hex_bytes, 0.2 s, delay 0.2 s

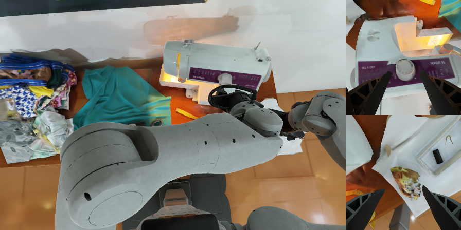R 367 796 151, -14 99 5, 80 14 -58, 72. L 179 633 236, 1 74 67, -98 -11 14, 55. Camera 929, 0 97 24, 100 0 0

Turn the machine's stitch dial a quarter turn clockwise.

done
